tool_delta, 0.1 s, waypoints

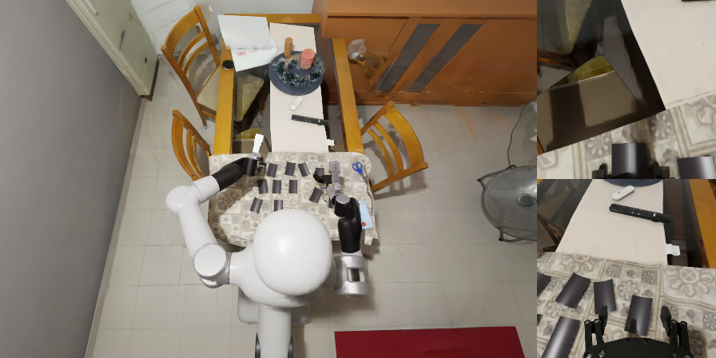R 288 1141 408, -11 59 80, 99 0 14, 69. L -53 1262 513, 10 88 46, 97 1 -23, 63. Camera 1278, 1 95 31, 100 -1 0

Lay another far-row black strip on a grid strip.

L499500503499500500479
